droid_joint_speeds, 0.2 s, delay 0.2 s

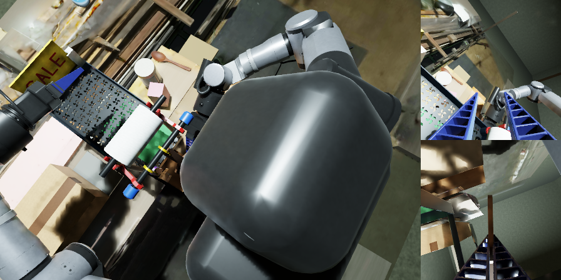R joints -26 -55 54 -98 -123 45 13, 223 -24 121, -13 86 -50, -94 5 33, 7. L joints -74 41 -28 -61 120 74 101, 491 -33 446, 4 -95 -31, -62 -27 74, 42. Camera 113 25 950, 10 -16 -98, -86 -51 0

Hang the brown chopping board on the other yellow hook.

[0.00, 0.00, -0.01, -0.01, 0.00, 0.00, 0.01, 1.00, 0.00, 0.00, 0.00, 0.00, 0.00, 0.00, 0.00, 0.58]
